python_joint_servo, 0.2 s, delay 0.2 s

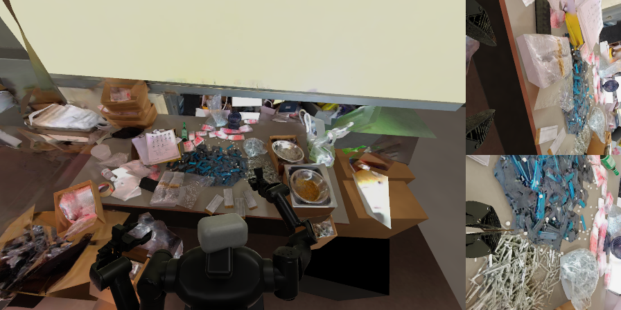R joints -38 -33 31 -92 -57 55 -17, 640 -181 85, 71 22 -67, 30 -95 0, 2. L joints 32 9 60 -141 2 46 -77, 275 438 164, 76 -32 -57, -40 -92 0, 92. Camera -102 -27 1261, 64 -2 -77, 0 -100 2
right.servo_j([-0.671, -0.583, 0.550, -1.611, -0.997, 0.954, -0.296])
right.gripper.move(0.002)
left.servo_j([0.561, 0.152, 1.050, -2.459, 0.029, 0.802, -1.340])
left.gripper.move(0.092)

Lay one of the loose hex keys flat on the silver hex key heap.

right.servo_j([-0.784, -0.517, 0.563, -1.315, -0.884, 0.861, -0.171])
right.gripper.move(0.000)
